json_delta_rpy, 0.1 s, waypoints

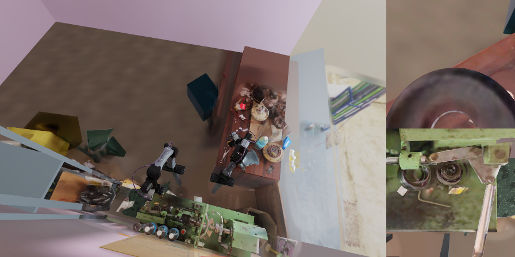R 275 -272 310, 47 0 -88, 1 -100 0, 93. L -388 244 56, -37 -65 -67, -85 53 -4, 75. Camera 361 44 1713, -42 -10 -90, -23 97 0

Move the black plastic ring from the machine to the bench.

{"right": {"position": {"x": 0.0, "y": 0.1, "z": 0.2}}, "left": {"position": {"x": -41.2, "y": 0.4, "z": -40.0}, "rotation": {"roll": 1.1, "pitch": 1.4, "yaw": -0.2}, "grip": 0.36}}
